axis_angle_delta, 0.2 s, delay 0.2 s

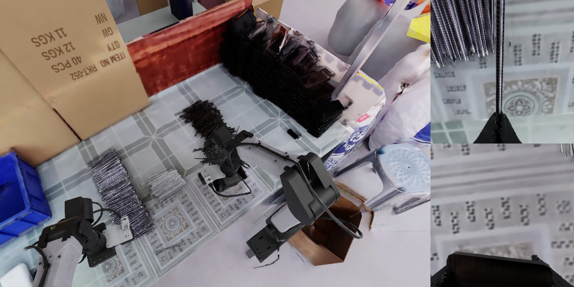R 251 -199 61, 2 41 -91, 99 -11 -3, 53. L 270 206 80, -1 1 -100, -99 11 1, 3. Camera 9 -16 861, 42 -30 -86, -57 -82 0

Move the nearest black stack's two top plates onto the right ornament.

right position: -0.1 0.7 -1.0; rotation: 0.97 0.25 -0.02 1.4; gripper: 1.3
left position: 0.0 0.0 0.0; rotation: 1.00 -0.05 -0.06 0.1; gripper: 0.0
